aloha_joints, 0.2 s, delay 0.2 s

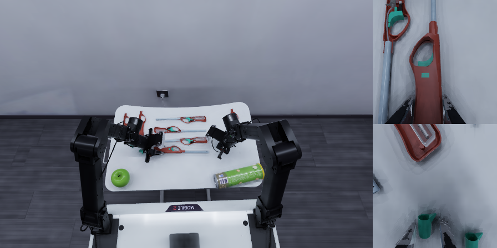R joints 15 110 54 -19 -10 -43, 330 -190 18, 15 23 -96, 85 -53 0, 26. L joints -14 126 61 -13 44 75, 328 95 15, -4 -72 -69, -100 6 0, 29. Camera -96 -13 996, 50 -1 -87, -4 -100 -1
[-0.247, 2.192, 1.059, -0.220, 0.767, 1.309, 0.34, 0.256, 1.929, 0.936, -0.334, -0.177, -0.754, 0.30]

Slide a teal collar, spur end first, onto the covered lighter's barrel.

[-0.247, 2.194, 1.058, -0.222, 0.759, 1.315, 0.18, 0.258, 1.938, 0.936, -0.337, -0.169, -0.755, 0.31]
